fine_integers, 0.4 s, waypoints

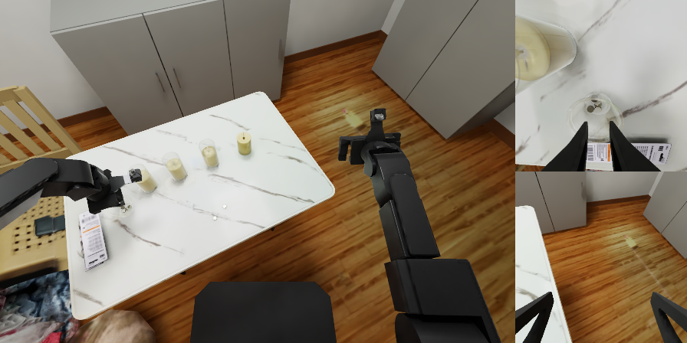R 613 -264 177, 85 -7 -53, 0 -99 12, 99. L 470 415 80, 11 0 -99, -90 -44 -9, 21. Base. Camera 217 23 686, 50 0 -87, 0 -100 0
61331,-26447,17710,26547,838,14663,9916,46992,41521,8049,-26131,16390,-1438,2051,0,0,0

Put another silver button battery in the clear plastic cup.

61335,-26443,17734,26543,839,14670,9916,45919,26467,7711,-28224,12567,-574,2772,0,0,1
